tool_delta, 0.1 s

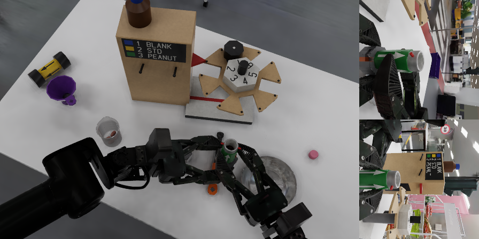R 104 693 263, -47 0 88, 88 1 47, 32. L 112 740 258, 94 29 16, 17 -1 -99, 46. Camera 826, 0 90 44, 100 0 0

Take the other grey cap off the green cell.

R501500500516500500488 L501500500484500505488
